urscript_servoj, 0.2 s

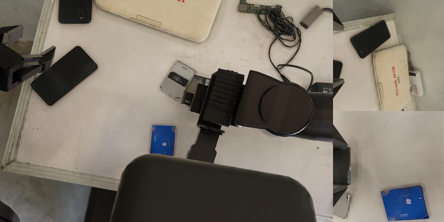R joints -71 -36 103 -123 36 10 76, 315 -28 40, 17 6 -98, 10 99 8, 55. L joints 23 14 26 -149 -10 69 -56, 356 322 132, 73 -32 -60, -38 -92 2, 71. Camera 126 47 853, 20 0 -98, 18 -98 3
servoj([-1.2353, -0.6312, 1.7958, -2.1439, 0.6316, 0.1767, 1.3271]) # right
rq_move(124) # right
servoj([0.4014, 0.2416, 0.4463, -2.6047, -0.1781, 1.1963, -0.9727]) # left
rq_move(85) # left

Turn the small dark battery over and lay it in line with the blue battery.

servoj([-1.2512, -0.7566, 1.7598, -2.2162, 0.6137, 0.0593, 1.1765]) # right
rq_move(151) # right
servoj([0.4271, 0.3385, 0.4584, -2.5660, -0.1401, 1.1107, -1.0673]) # left
rq_move(91) # left
